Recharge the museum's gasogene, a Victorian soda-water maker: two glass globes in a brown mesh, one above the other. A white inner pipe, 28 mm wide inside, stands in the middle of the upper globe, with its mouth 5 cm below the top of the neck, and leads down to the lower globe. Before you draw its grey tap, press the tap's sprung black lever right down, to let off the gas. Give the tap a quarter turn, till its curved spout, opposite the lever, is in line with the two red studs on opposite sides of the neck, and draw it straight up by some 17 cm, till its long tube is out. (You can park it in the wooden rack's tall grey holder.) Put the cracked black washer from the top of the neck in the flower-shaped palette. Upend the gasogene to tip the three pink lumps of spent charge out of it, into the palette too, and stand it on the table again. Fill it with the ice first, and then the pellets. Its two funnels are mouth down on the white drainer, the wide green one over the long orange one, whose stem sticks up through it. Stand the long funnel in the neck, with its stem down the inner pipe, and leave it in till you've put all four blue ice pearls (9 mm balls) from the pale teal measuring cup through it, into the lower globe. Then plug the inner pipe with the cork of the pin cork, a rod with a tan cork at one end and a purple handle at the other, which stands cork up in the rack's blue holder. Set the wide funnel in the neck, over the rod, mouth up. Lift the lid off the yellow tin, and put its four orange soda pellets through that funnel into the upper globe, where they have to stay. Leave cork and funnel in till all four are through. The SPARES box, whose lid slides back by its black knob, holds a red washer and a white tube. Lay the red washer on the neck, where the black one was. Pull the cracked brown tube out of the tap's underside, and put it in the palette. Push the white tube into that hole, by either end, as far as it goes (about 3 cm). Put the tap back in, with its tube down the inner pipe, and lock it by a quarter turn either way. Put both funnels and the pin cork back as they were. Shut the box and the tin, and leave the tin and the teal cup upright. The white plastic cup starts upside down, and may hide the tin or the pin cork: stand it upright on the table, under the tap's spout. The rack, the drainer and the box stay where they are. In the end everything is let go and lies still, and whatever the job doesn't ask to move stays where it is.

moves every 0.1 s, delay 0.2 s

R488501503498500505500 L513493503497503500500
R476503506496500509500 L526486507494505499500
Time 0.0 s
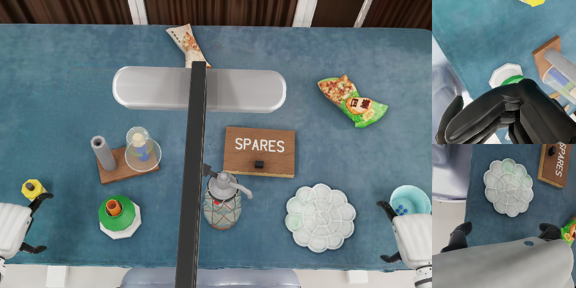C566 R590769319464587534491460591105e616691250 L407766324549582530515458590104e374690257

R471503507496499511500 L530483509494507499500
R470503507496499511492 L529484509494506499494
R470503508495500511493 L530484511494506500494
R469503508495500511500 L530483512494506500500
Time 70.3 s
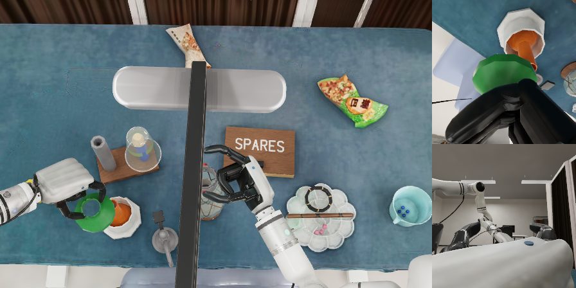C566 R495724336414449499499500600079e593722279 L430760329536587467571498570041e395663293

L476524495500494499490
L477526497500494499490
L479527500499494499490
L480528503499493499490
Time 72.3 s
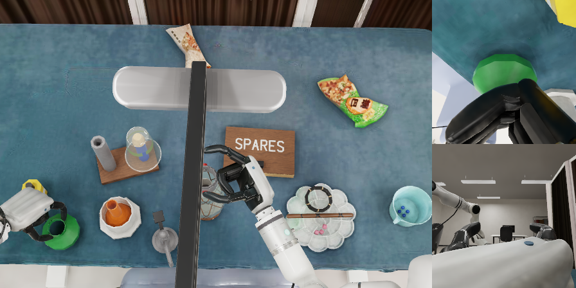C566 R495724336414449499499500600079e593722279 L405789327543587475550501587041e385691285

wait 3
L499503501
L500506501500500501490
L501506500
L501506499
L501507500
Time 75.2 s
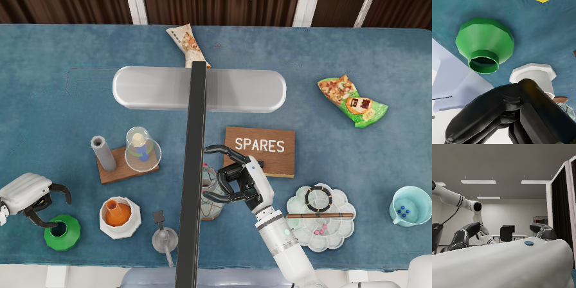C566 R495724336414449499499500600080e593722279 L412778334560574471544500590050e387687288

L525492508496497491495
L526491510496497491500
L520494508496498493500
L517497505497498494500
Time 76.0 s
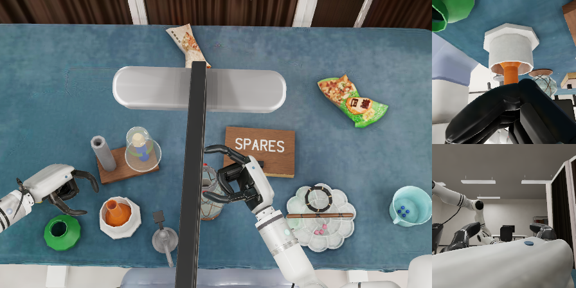C566 R495724336414449499499500600080e593722279 L428774339576558469538500592048e390687292

L508501501498499497500
L507501501498498496500
L508500501499499496500
L506500500
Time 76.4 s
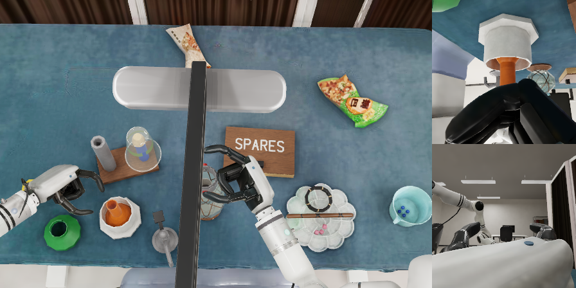C566 R495724336414449499499500600080e593722279 L431774339579553469536500593048e391689292

L503500500
hold
hold
hold
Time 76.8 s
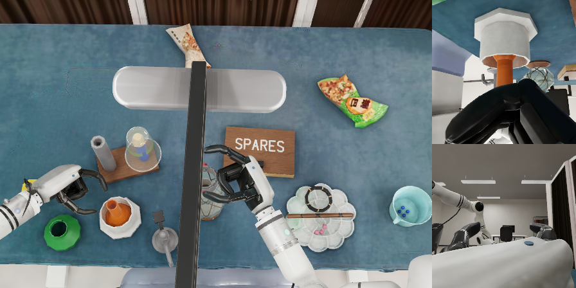C566 R495724336414449499499500600080e593722279 L432774339580551469536500593048e391690292

hold
L507503498
L511506497
L512507496
L508505497
L507504497
L506504498
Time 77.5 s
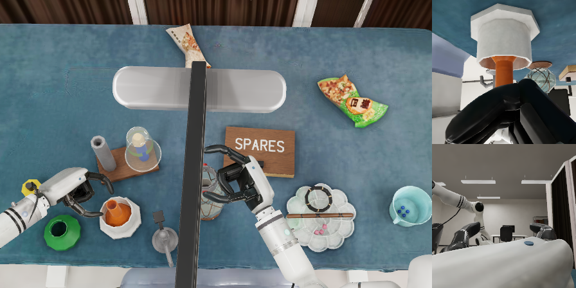C566 R495724336414449499499500600080e593722279 L436776338581551469536500593048e392691293

L506504498
L506504498
L506504498
L505503498
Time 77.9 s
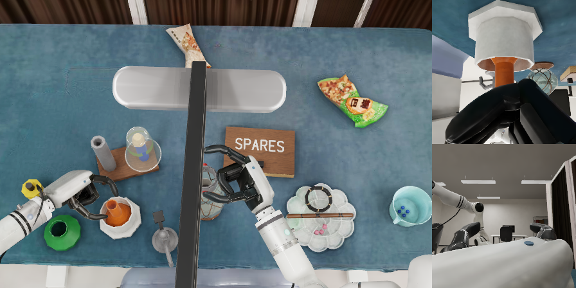C566 R495724336414449499499500600080e593722279 L438777337581551469536499593048e392692293

L502502499499500500465
L501501500499500500465
L500500500499500500490
L500500500500500500491
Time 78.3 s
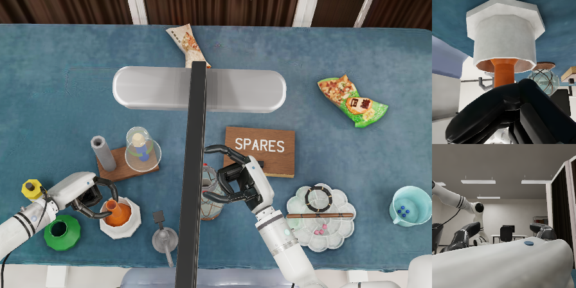C566 R495724336414449499499500600080e593722279 L440778337581550469536500593023e392692293

L499501500500500500491
hold
hold
hold
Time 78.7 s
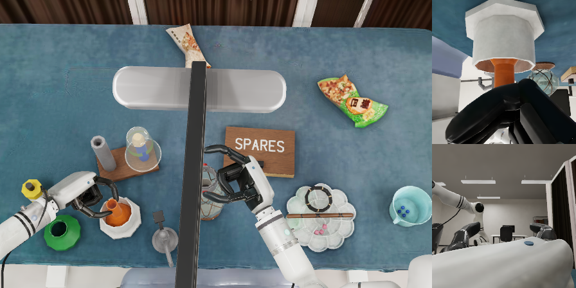C566 R495724336414449499499500600080e593722279 L440778337581550469536500593024e392692293

hold
L500495499
L500490499
L499487501
L499487502
L500474502
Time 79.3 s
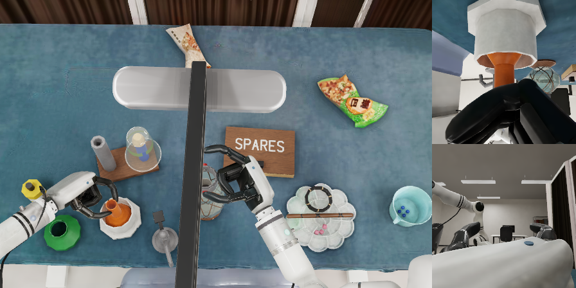C566 R495724336414449499499500600080e593722279 L440776336581550469536500593024e392689293

L500460502
L499464503500499495490
L499476503499497490490
L502484500498497485490
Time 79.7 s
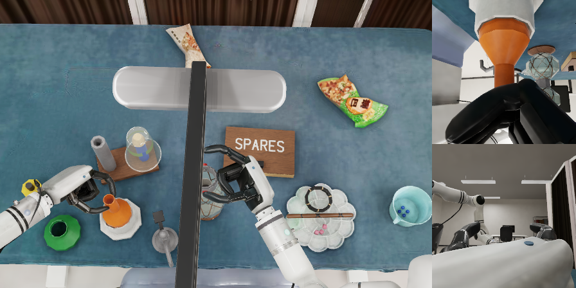C566 R495724336414449499499500600080e593722279 L440765336582548469535500594024e391681293

L506483500498497482490
L509484500499497482490
L511483500499497482490
L512482500498497482490
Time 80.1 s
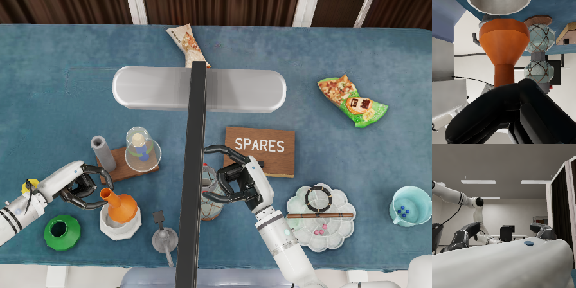C566 R495724336414449499499500600080e593722279 L442757337592528471531497595024e389684291

L512482500498497482490
L512481500498496482490
L513481500497496482490
L513480501497496481490
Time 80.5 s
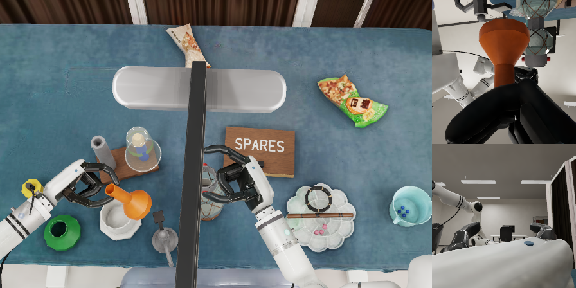C566 R495724336414449499499500600080e593722279 L446750336597502475525494597024e389691289

L513480501498497481490
L513480500498497481490
L513479500498496482490
L513479500497496482490
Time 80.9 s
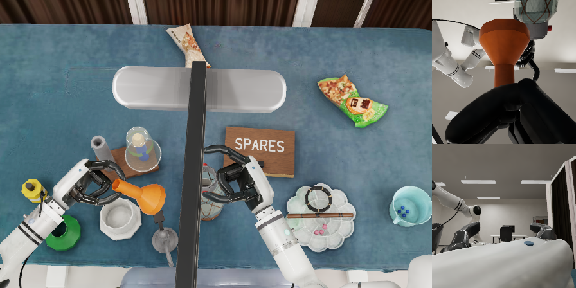C566 R495724336414449499499500600080e593722279 L452742336595475480519493598024e389697288

L512480500497496481490
L512480501497496481490
L512481500497496481490
L511481500498496481490
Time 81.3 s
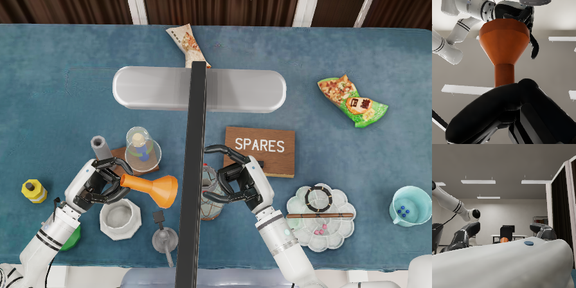C566 R495724336414449499499500600080e593722279 L457734336586451487511493599024e391703287

L510481500497496481490
L510481501497496481490
L510482501497496481490
L510483500497496481490
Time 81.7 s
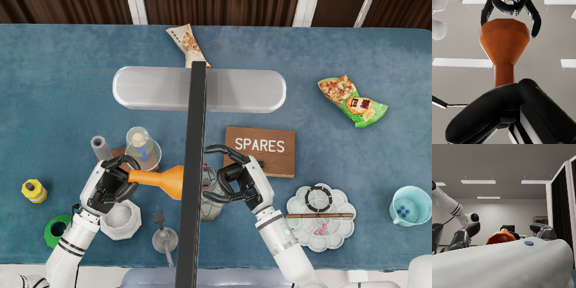C566 R495724336414449499499500600080e593722279 L461726336571430494505496600024e394710286

L510483500497496481490
L505490500498498489490
L501497500500499496490
hold
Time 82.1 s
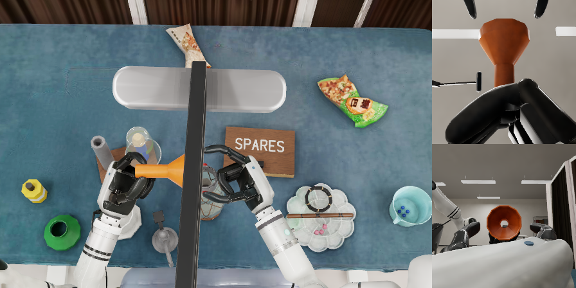C566 R495724336414449499499500600080e593722279 L465720336552414500499500600024e399717285

hold
hold
hold
hold
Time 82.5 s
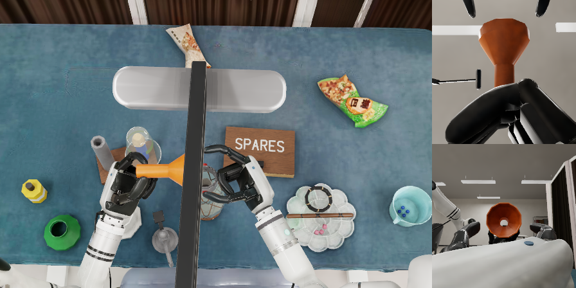C566 R495724336414449499499500600080e593723279 L466719336550413500499500600024e400719285

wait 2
R494498500
R489496500
R488494499
R491495499
R489493500
R486491500
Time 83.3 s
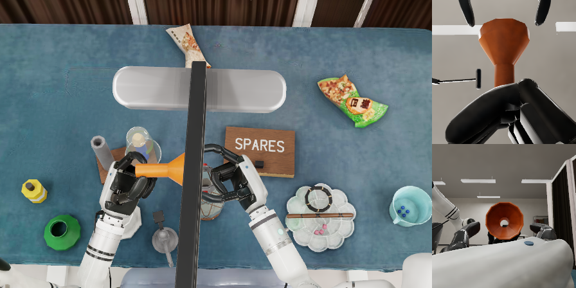C566 R491723336413450499499499600080e591724281 L465719336550413500499500600024e400719285

R490493499500499501467
R497497500500499501467
R500500500500500500486
R500500500500500500491
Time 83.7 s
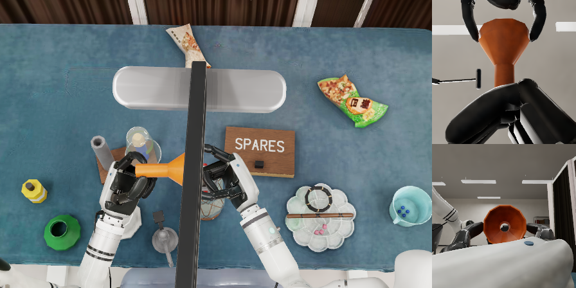C566 R487720336414449498499499600067e588725282 L465719336550413500499500600024e400719285

R500500500500500500491
R500500500500500500491
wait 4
L501500500500500500526
L500500500500500500526
L500500500500500500513
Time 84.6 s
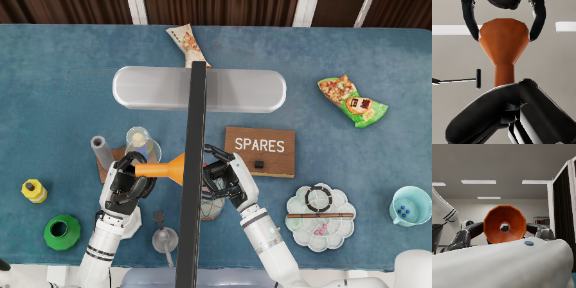C566 R487720336414449498498499600065e588725282 L465719336550413500498500600025e400719285

L500500500500500500505
hold
hold
hold
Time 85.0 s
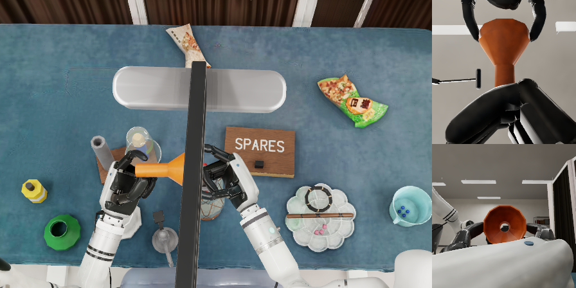C566 R487720336414449498498499600065e588725282 L465719336550413500498500600038e400719284

L493513500
L485526499
L488523499
R506498500501498492490 L496509499
R511496501501496484490
R513495505502496481490
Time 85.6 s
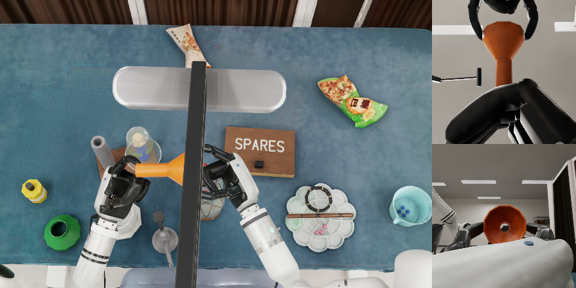C566 R487721336413452498498499600065e589723283 L461726336550413501498500600038e401722282

R510497505501496481490
R505498508501496481490
R502499511502496481490
R498500513503497481490
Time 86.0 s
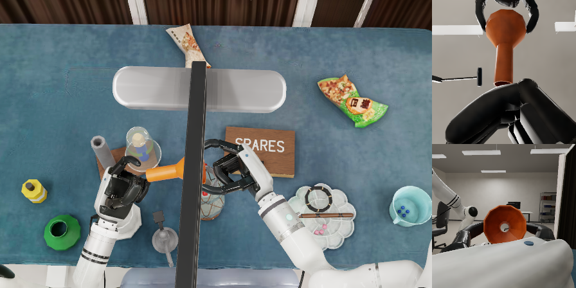C566 R491720337403477492492499600065e598706287 L461727336550413500498500600038e401722282

R496501514503498481490
R493501514502499481490
R492502515502500481490
R492502514502500482490
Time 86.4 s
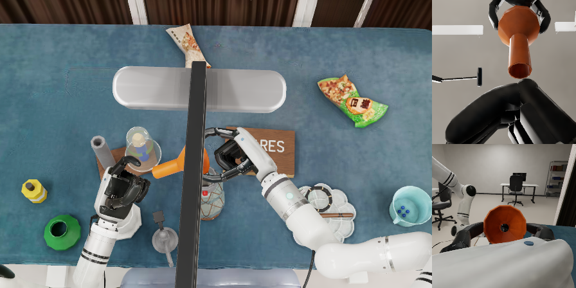C566 R491721343401506488488498599065e596686295 L461727336550413500498500600038e401722282

R494502513503500481490
R497503510503501480490
R498502507502502481490
R501501504502503481490
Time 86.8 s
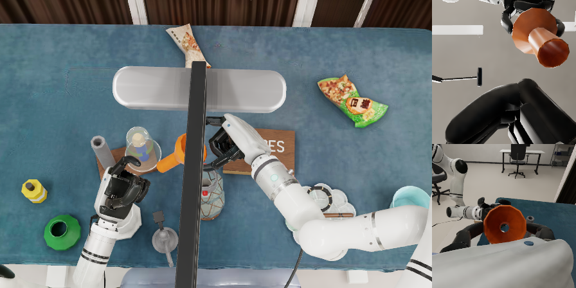C566 R488722348407534488487499599065e585668300 L461727336550413500498500600038e401722282

R504501501502503481490
R507500497502503481490
R508500493502504482490
R505499495501503490490
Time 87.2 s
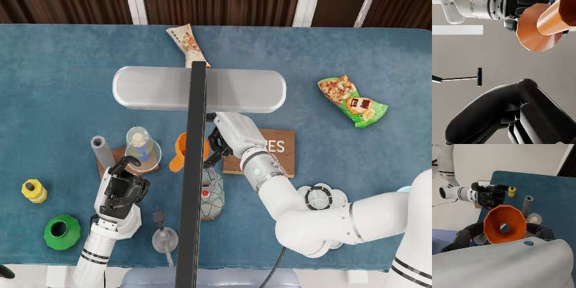C566 R489723349420560492490499599065e573654300 L461727336550413500498500600038e401722282

R504499496500502492490
R507500497501502490490
R505498497501502491490
R505499497501503492490
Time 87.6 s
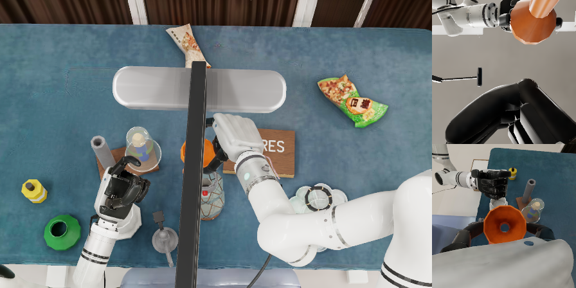C566 R491724346432573495493500600065e565646298 L461727336550413500498500600038e401722282

R505499497501504490490
R504501497501504486490
R502502497500503489490
R501501498500502495490
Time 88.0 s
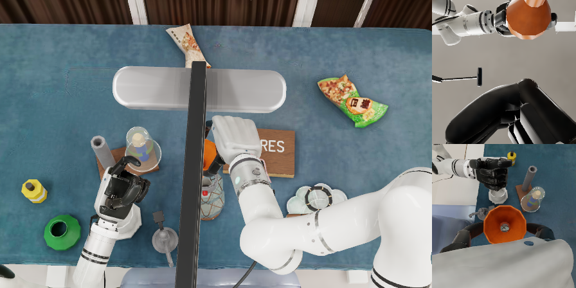C566 R493724345444583499497499600065e558642296 L461727336550413500498500600038e401722282

hold
hold
hold
hold
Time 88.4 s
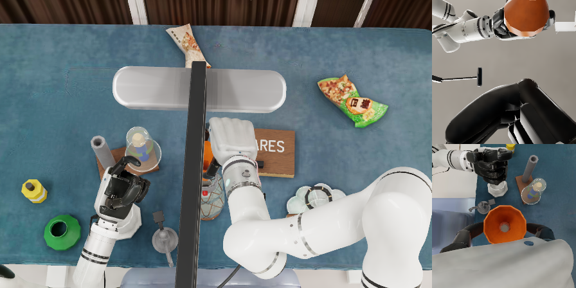C566 R494724344450586500499500600065e553641295 L461727336550413500498500600038e401722282

R500511501499500500490
R500519502
R500518501
R500514501
R500513501
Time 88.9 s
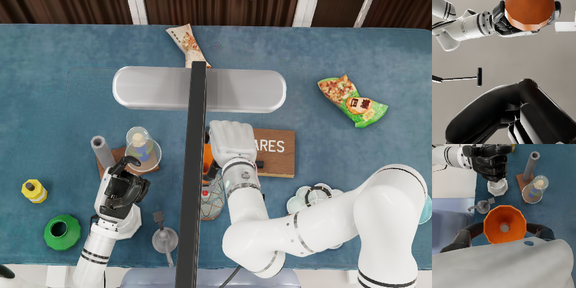C566 R494729344449586499499501600065e552644298 L461727336550413500498500600038e401722282

R501512500
R500509499
R500507499
R500507500
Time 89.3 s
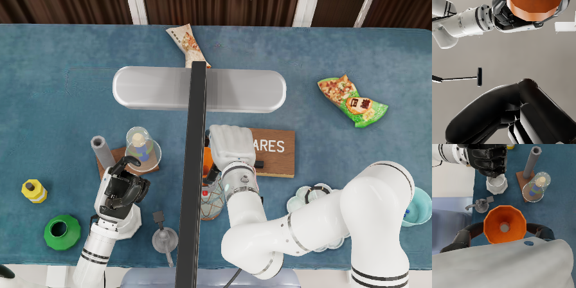C566 R494733345449586499499500600065e550647300 L461727336550413500498500600038e401722282

R501507500
R501507500
R500506500
R500504499
